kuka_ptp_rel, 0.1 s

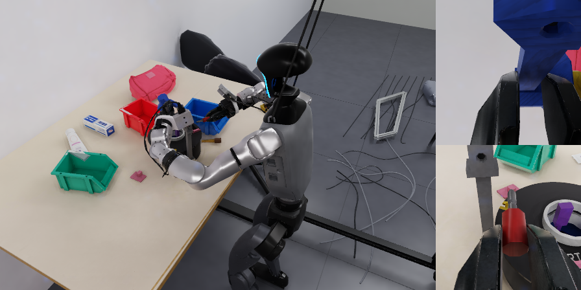R joints -31 -41 0 -45 60 60 12, 265 -12 173, 50 83 -24, 85 -52 1, 13. L joints -58 51 -29 24 2 -47 -16, 366 65 236, 46 -88 8, -15 -17 -97, 14. Camera -285 827 881, 40 -66 -64, -85 -52 0

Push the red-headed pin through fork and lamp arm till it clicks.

R: PTP_REL {A1 -1.57, A2 -0.88, A3 1.36, A4 0.87, A5 1.54, A6 -0.62, A7 -0.38}
R: GRIP(0.0)
L: PTP_REL {A1 -1.65, A2 -0.43, A3 0.17, A4 2.95, A5 5.44, A6 -5.33, A7 1.62}
L: GRIP(0.0)
